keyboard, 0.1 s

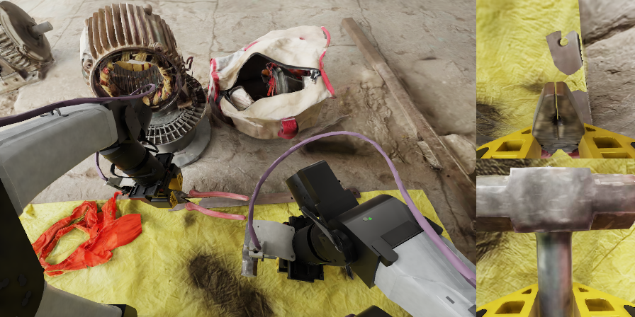R 80 492 85, -33 94 3, 10 0 100, 19. L -144 503 210, 33 94 -11, 16 6 98, 24. Camera 584, -1 86 52, 100 1 0

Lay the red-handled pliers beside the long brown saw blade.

R> x19 L> d3 w1 x24
